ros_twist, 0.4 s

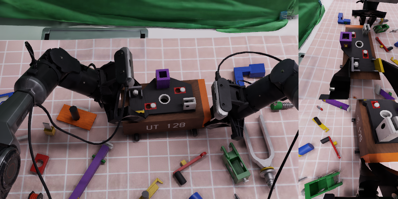R 416 -118 32, -4 62 -79, 100 7 0, 20. L 433 54 91, 8 -71 -70, -99 -12 1, 71. Camera -1 14 861, 49 1 -87, 3 -100 0

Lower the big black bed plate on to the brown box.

right_twist: {linear: {x: 0.001, y: -0.040, z: 0.057}, angular: {x: -0.02, y: -0.01, z: -0.01}}
right_gripper: {position: 0.020}
left_twist: {linear: {x: -0.001, y: 0.003, z: 0.000}, angular: {x: 0.00, y: 0.00, z: 0.00}}
left_gripper: {position: 0.065}
